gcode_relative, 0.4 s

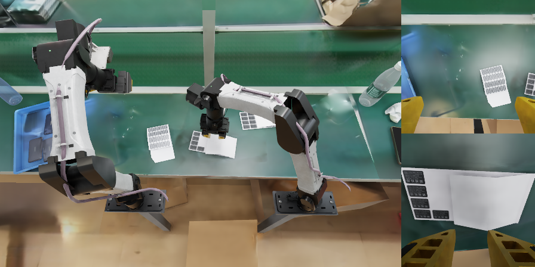R 231 17 81, -6 -2 -100, -14 -99 3, 30. L 275 344 309, 45 0 -89, 1 -100 0, 94. Camera -187 46 847, 49 3 -87, 2 -100 -2

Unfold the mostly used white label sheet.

T1 G91 G1 X-1.3 Y7.6 Z-7.6 A-0.5 B0.0 C-0.5 S29.8
